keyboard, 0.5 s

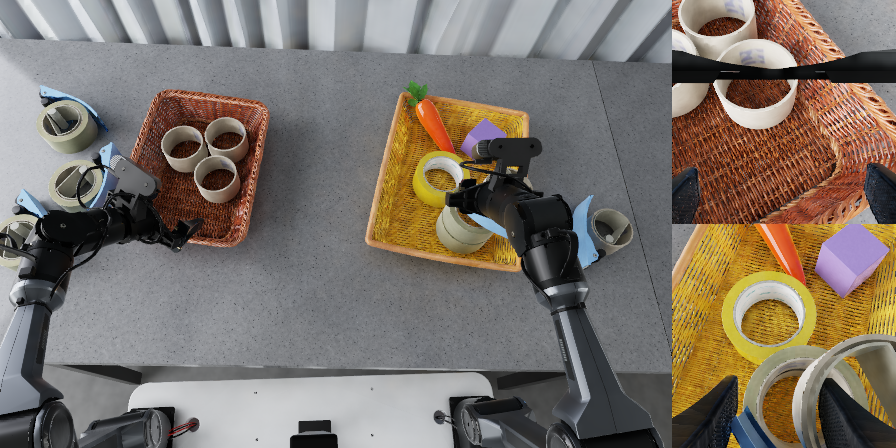R 264 681 367, -2 78 62, 100 0 4, 44. L -252 745 351, 41 71 58, 82 0 -58, 96. Camera 868, 4 92 40, 100 -4 0

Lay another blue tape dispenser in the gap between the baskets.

R> a71 r15 s7 i1 q17 j1 x11 L> d41 r5 w10 e8 j1
